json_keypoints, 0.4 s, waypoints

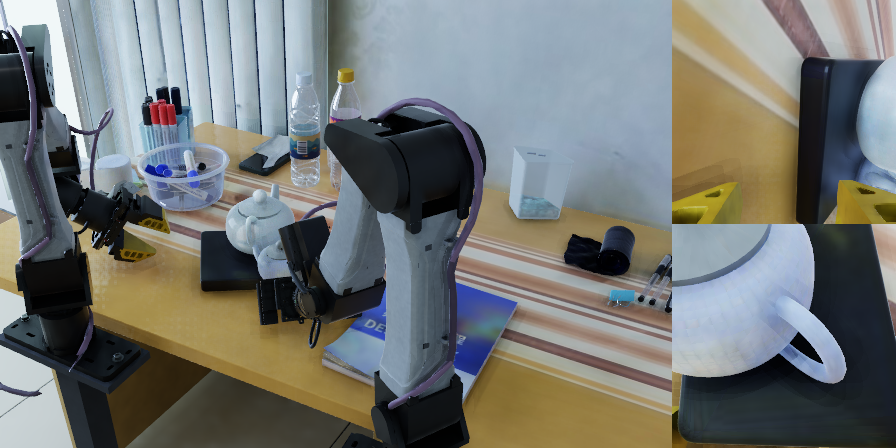R 230 16 17, 62 51 -60, 63 -78 0, 92. L 226 294 43, 54 -60 -60, 39 -46 80, 42. Camera -480 -401 639, 76 39 -51, 46 -89 1
{"right": {"points": [155.7, -45.0, 88.7, 194.8, 59.0, 16.8, 265.4, -27.8, 16.6]}, "left": {"points": [161.4, 365.8, 115.0, 237.8, 279.9, 68.4, 213.6, 308.4, 18.3]}}

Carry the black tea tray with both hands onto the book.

{"right": {"points": [151.2, -38.1, 97.3, 193.8, 60.2, 32.7, 242.6, 9.4, 26.2]}, "left": {"points": [157.8, 361.9, 113.7, 235.0, 274.4, 71.7, 210.5, 299.6, 20.4]}}
